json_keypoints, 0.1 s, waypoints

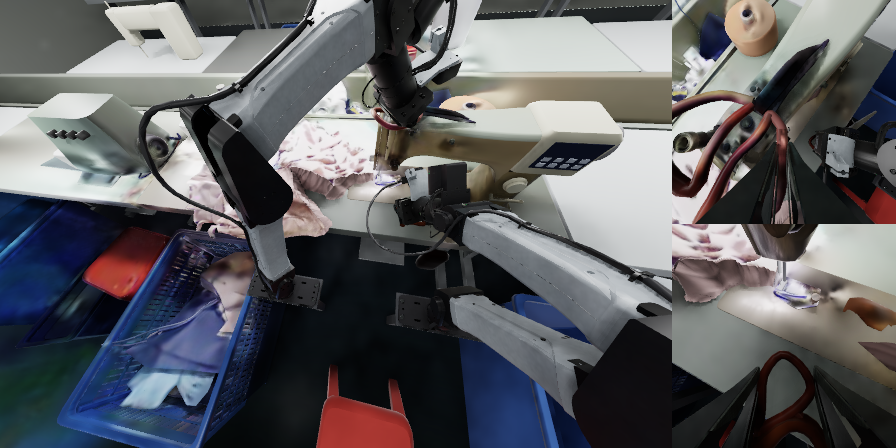R 281 -106 77, 59 30 -75, 45 -89 0, 55. L 364 -67 284, 39 -41 -82, -79 -60 -8, 12. Camera -58 2 558, 45 15 -88, 18 -98 -8
{"right": {"points": [210.3, -141.6, 166.8, 264.0, -72.1, 76.8, 297.9, -139.1, 76.7]}, "left": {"points": [317.2, -17.8, 383.1, 351.6, -76.6, 283.0, 377.1, -57.2, 285.5]}}

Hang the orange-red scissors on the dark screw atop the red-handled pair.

{"right": {"points": [211.9, -141.4, 168.4, 275.0, -89.6, 78.8, 290.9, -120.9, 78.7]}, "left": {"points": [317.3, -17.8, 383.2, 356.4, -72.9, 283.5, 372.3, -60.8, 285.1]}}
